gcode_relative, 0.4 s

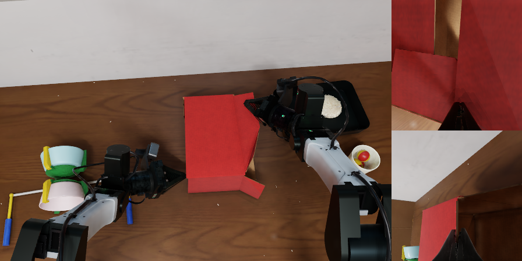R 528 -170 166, 68 63 -38, 0 -52 -85, 3. L 360 26 95, 21 -91 -36, 6 -36 93, 0. Camera 69 3 896, 47 -3 -88, -8 -100 -1

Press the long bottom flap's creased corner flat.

T1 G91 G1 X0.3 Y-0.2 Z0.1 A0.0 B0.0 C0.0 S0.0
T2 G91 G1 X0.6 Y-0.7 Z-0.1 A0.0 B0.1 C-0.3 S0.0
